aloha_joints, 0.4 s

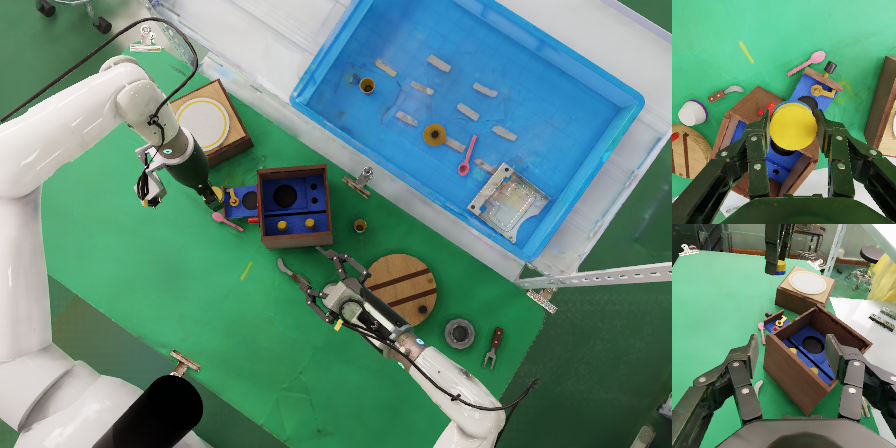R joints 86 -42 -49 66 -52 -78 3, 402 -23 281, 9 91 -41, 99 -3 15, 62. L joints -139 60 119 -53 53 90 98, 394 223 217, -8 -20 -98, 38 90 -21, 41. Camera 329 -141 1539, 13 10 -99, 60 -80 0
[-2.429, 1.039, 2.069, -0.921, 0.920, 1.565, 1.717, 0.44, 1.509, -0.728, -0.863, 1.145, -0.906, -1.369, 0.045, 0.67]

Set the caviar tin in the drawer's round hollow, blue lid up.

[-2.514, 1.078, 2.126, -0.951, 0.790, 1.533, 1.585, 0.31, 1.508, -0.728, -0.865, 1.145, -0.905, -1.369, 0.044, 0.66]
